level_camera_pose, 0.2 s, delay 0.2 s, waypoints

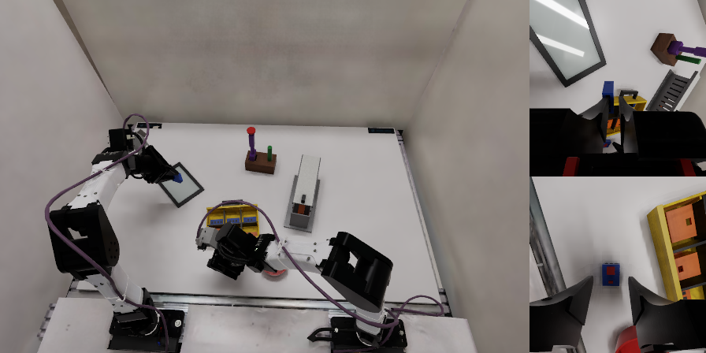R -123 919 301, -62 77 16, 25 0 97, 45. L -308 819 562, 34 76 55, 75 -57 34, 14. Camera 968, -1 83 56, 100 1 0
R469730325438577516525500597045 L423705391534576555575443534014

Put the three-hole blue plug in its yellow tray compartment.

R469736325438577517525499597045 L423705391534576555574443534000
